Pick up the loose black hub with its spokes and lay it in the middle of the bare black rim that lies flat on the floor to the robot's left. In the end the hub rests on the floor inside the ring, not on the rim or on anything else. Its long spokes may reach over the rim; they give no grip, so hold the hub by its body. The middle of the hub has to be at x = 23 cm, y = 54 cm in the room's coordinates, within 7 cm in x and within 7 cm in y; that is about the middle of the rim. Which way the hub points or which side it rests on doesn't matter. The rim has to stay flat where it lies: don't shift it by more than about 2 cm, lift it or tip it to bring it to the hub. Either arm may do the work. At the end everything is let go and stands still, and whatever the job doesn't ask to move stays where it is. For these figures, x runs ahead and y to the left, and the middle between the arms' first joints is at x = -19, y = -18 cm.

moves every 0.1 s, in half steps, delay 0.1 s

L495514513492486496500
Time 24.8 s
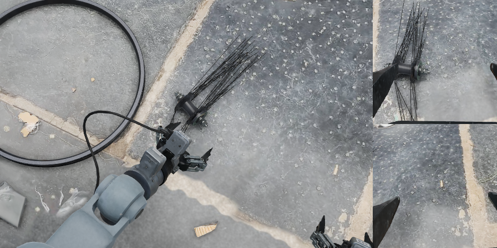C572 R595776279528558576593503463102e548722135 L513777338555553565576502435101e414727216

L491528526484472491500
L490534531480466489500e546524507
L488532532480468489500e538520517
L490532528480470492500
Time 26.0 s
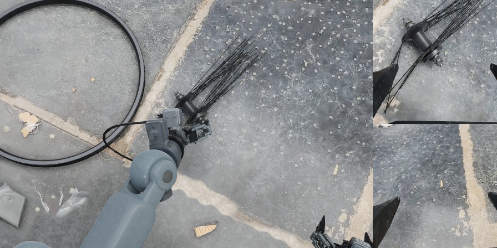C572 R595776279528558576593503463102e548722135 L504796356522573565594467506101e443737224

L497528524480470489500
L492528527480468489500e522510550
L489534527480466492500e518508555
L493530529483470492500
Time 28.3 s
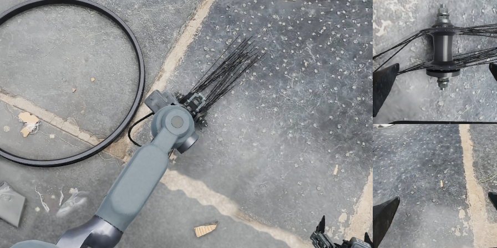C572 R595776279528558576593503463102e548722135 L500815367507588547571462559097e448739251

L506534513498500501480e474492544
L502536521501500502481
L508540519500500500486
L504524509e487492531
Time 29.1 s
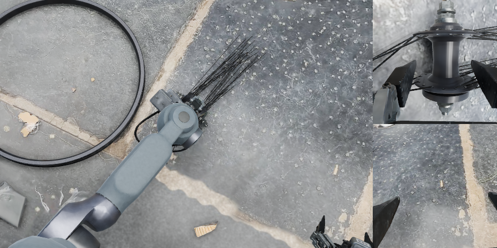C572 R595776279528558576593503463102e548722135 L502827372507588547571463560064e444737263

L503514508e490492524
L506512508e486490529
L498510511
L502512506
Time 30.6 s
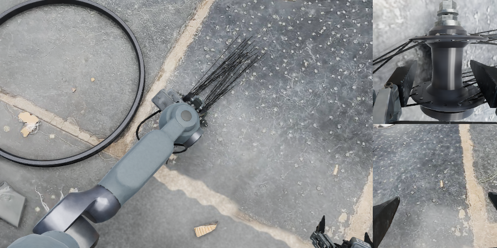C572 R595776279528558576593503463102e548722135 L503831374506588547571463560057e444735267

L500500500500500500460
L499500498498500501468
L499502498498500501472
L499502498500500500472
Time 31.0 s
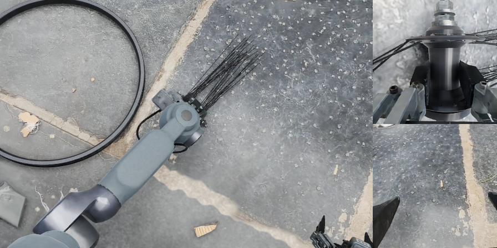C572 R595776279528558576593503463102e548722135 L503831374506588547571463560029e444735267

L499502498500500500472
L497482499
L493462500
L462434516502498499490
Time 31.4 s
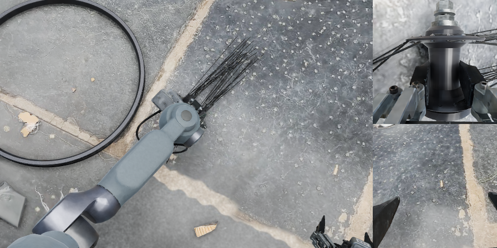C572 R595776279528558576593503463102e548722135 L501830372505589545572465561029e441735267

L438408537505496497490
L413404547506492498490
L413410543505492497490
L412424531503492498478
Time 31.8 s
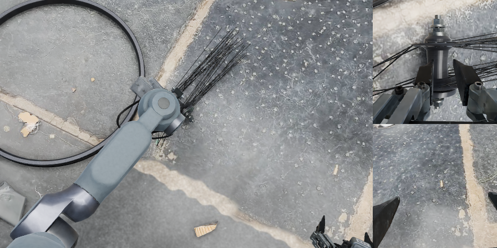C572 R595776279528558576593503463102e548722135 L486814378505589546568463563003e431733266

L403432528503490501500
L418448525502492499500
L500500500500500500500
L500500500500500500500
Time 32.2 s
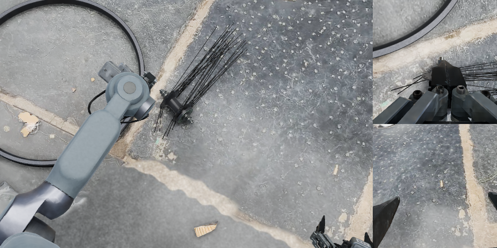C572 R595776279528558576593503463102e548722135 L471805382501588548565463566000e423731266

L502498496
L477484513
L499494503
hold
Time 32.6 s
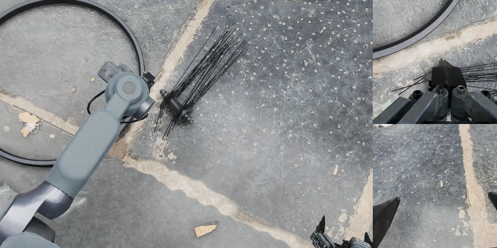C572 R595776279528558576593503463102e548722135 L472806382502588547565463566000e424731266

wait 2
L525506480500502500540
L547514463501504502540
L561522451500506500540
L558522453500506500535
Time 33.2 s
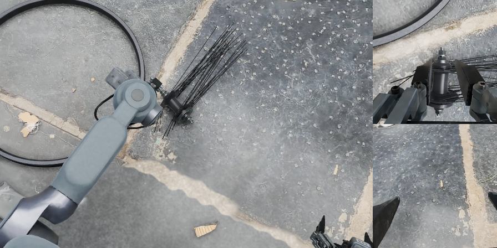C572 R595776279528558576593503463102e548722135 L479808376503588547567463565040e426733263

L556520457501506502522
L555534470501506502512
L549548483501506502500
L526556502
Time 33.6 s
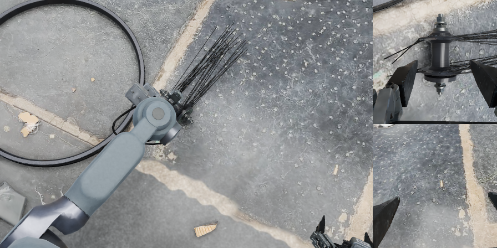C572 R595776279528558576593503463102e548722135 L489813370504588548570463562061e429735261

L512554514499504503500
L501548523
L502540521
L501534516
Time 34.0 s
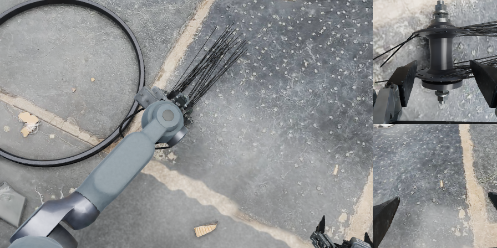C572 R595776279528558576593503463102e548722135 L492823373504588548571464560062e434735264

L500520510
L500516507
L501514509
L501516509e500494517
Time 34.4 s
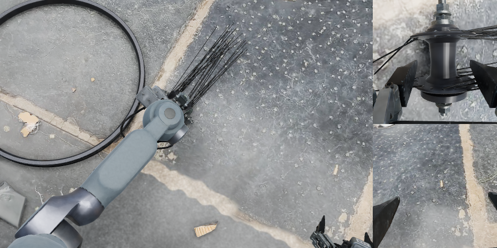C572 R595776279528558576593503463102e548722135 L492827375504588548571464560062e436735266

L501514509e498494518
L498514511
L500514510
L498512508
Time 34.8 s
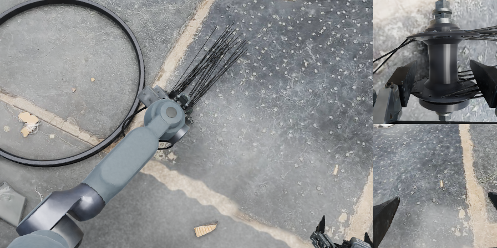C572 R595776279528558576593503463102e548722135 L492830376504588547572464560062e436734268

L501506504
hold
hold
hold
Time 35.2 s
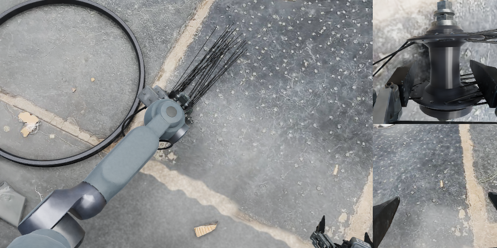C572 R595776279528558576593503463102e548722135 L492831377504588547572464560062e437734269

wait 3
L499502503500500500483
L499506506500500500483
L499504503500500500460
L500502500500500500460
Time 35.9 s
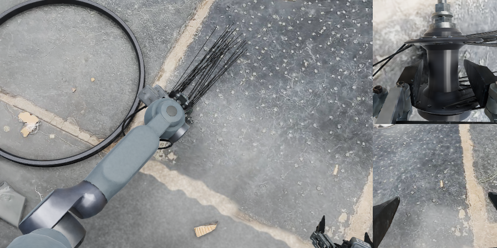C572 R595776279528558576593503463102e548722135 L492831378504588548571464560043e437734269

L502502499500500500463
L502500499500500500471
L502500499500500500471
L501500497500500500471
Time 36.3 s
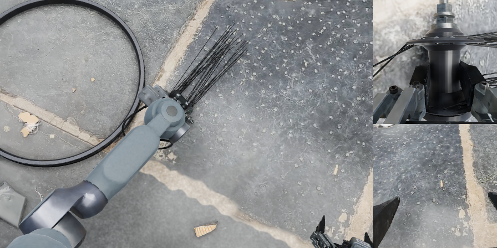C572 R595776279528558576593503463102e548722135 L492831378504588548571464560030e437734269

hold
L499502498
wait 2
L497480499
L494462502
L464430518
L437404538505496497490
L411402547506492498490
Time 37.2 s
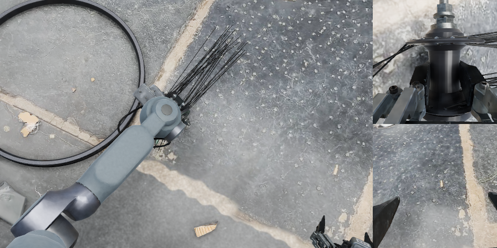C572 R595776279528558576593503463102e548722135 L487825376503589546572466561030e432733268

L412408541504492499490
L412416538503492498490
L407418542504492499490
L412436538504492499490
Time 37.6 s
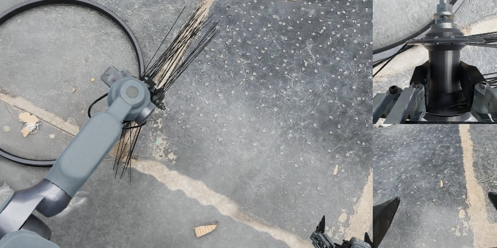C572 R595776279528558576593503463102e548722135 L466809382500589546568466565030e420730267

L426454534504492499490e475490495
L432474527504492499490e484494494
L428480530503492498490
L425488532502494499490
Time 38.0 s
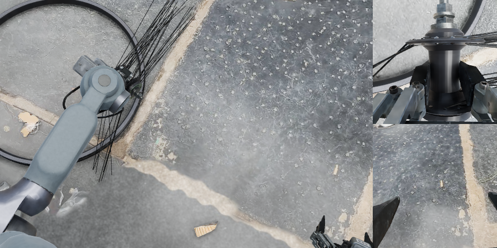C572 R595776279528558576593503463102e548722135 L454805385499589546565465568030e415727267

L420494533503492501490
L425504529503492501490
L426510526503492501490
L424508530503492501490
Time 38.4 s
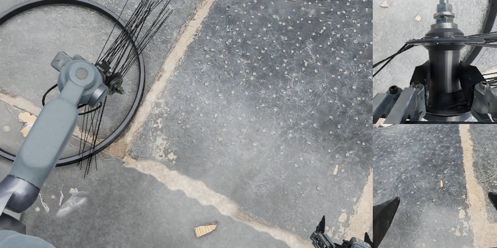C572 R595776279528558576593503463102e548722135 L439807389497589546562465571030e411725267

L424508530503492501490
L424508530503492501490
L425508529502492499490
L424506530502492499490
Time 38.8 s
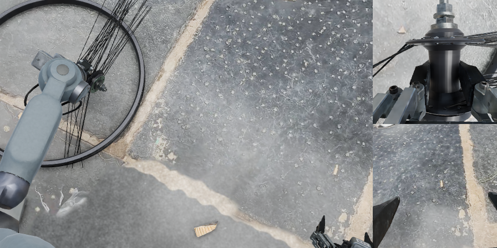C572 R595776279528558576593503463102e548722135 L425811392494589546558466573030e408723268

L423504533504492499490e499494516
L423506533504492499490e502494518
L428514530502492499490
L431518530503494501490
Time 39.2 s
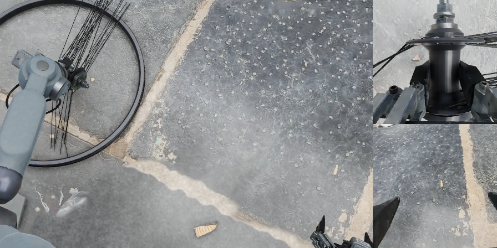C572 R595776279528558576593503463102e548722135 L411815395493589546555465576030e408722271

L439518527503494501490
L451522521
L460526520
L461524522
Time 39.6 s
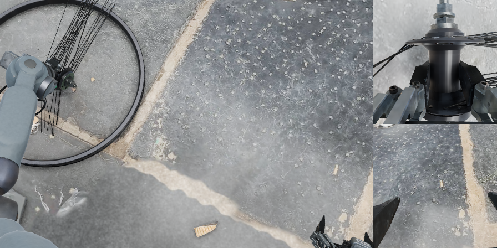C572 R595776279528558576593503463102e548722135 L401822398492589546553465577030e408720276

L472510516503496501490
L480508516
L486508519
L489510515
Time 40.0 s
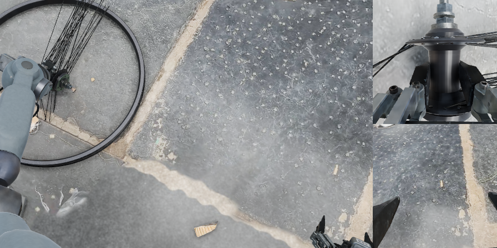C572 R595776279528558576593503463102e548722135 L396827399491588546553465578030e410719280

L489508512
L493502515
L497500514
L499500513
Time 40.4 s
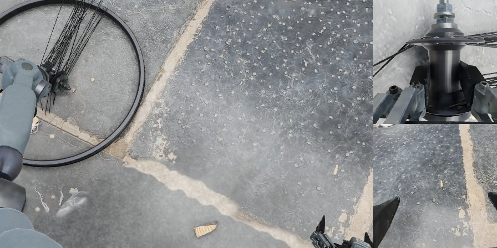C572 R595776279528558576593503463102e548722135 L395830399491588546552465578030e412719282

L499504513
L497504514
L498502508
L497500502
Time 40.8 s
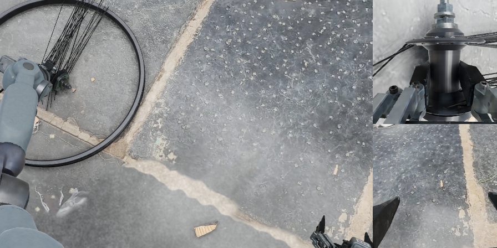C572 R595776279528558576593503463102e548722135 L395831401491588547552464577030e413718284

hold
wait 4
L497500499500500500521
L497500499500500500521
L497500499500500500519
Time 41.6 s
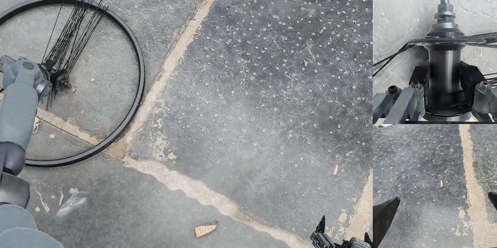C572 R595776279528558576593503463102e548722135 L395832401491588547552464577037e414718284

L501498502500500500506
hold
hold
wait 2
L501484494500500500511
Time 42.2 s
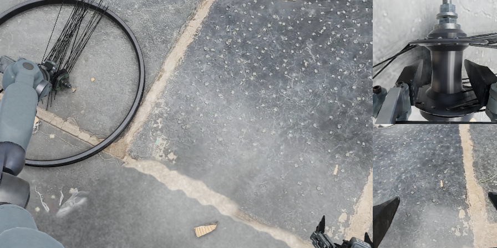C572 R595776279528558576593503463102e548722135 L394832401491588547552464578049e413718284

L503470486500500500511
L501440477503500501517
L506418469503502501512
L507404471503502501518
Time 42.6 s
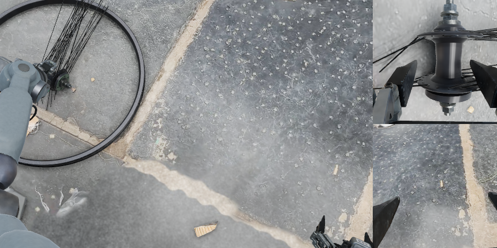C572 R595776279528558576593503463102e548722135 L395825396490588546551465578065e408719276

L509400474503502501512
L509420482503502501508
L507438488
L504468495
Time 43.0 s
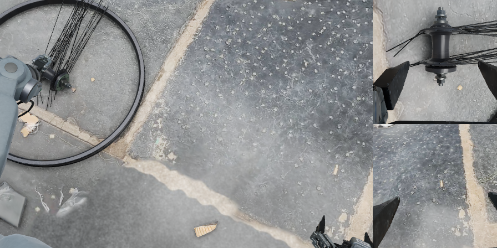C572 R595776279528558576593503463102e548722135 L396808391490588546552465578079e399718266

L500488500
hold
hold
hold
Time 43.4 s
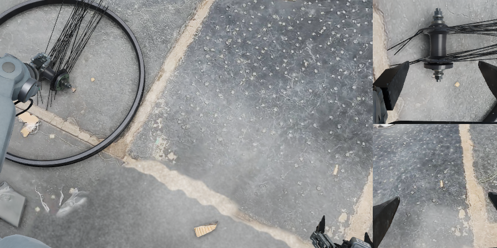C572 R595776279528558576593503463102e548722135 L396806391491588547553465577080e398718264

hold
hold
hold
hold
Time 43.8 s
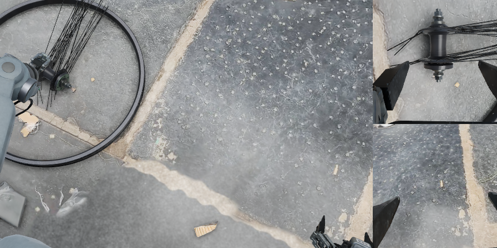C572 R595776279528558576593503463102e548722135 L396805391490588547552465577080e398718264

hold
hold
hold
hold
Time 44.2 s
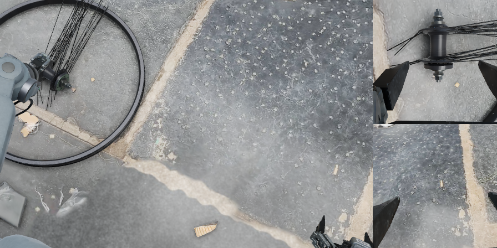C572 R595776279528558576593503463102e548722135 L396805391490588547552465577080e398718264

hold
hold
hold
hold
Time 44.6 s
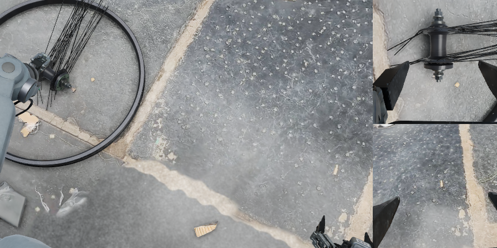C572 R595776279528558576593503463102e548722135 L396805391490588547552465578080e398718264

done
